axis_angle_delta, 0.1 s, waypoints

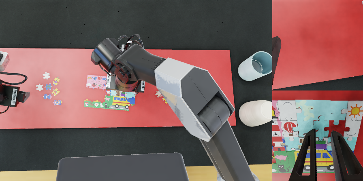R 321 -44 25, 2 1 -100, -12 -99 -1, 18. L 308 272 82, 27 -6 -96, -21 -98 1, 95. Camera 150 -3 852, 19 -9 -98, -4 -100 8

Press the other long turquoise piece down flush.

right position: 0.0 0.1 -0.1; rotation: -0.75 0.40 -0.52 0.3; gripper: 1.9
left position: 0.0 0.1 0.0; rotation: 0.22 -0.67 0.71 0.8
